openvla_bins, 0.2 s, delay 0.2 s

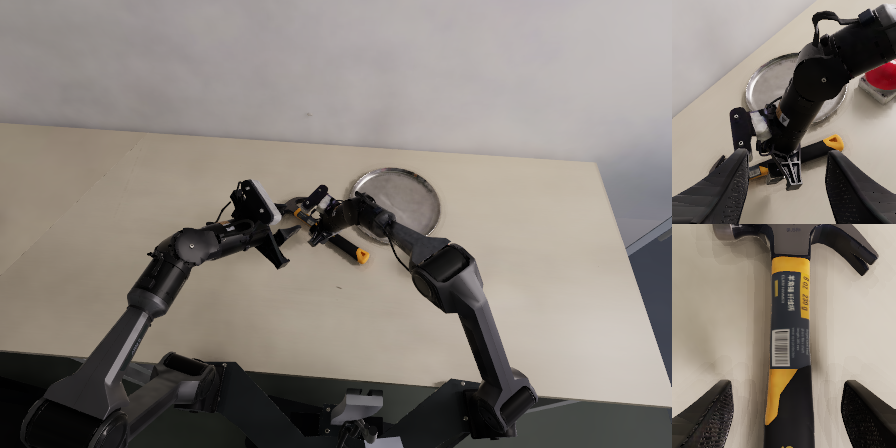R -40 5 1071, -42 17 89, 61 -67 41, 62. L -94 -9 767, 63 -23 75, 57 79 -23, 44. Camera 959, 2 -50 -86

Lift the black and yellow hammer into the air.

127 129 131 128 128 128 157 128 128 128 128 128 128 111
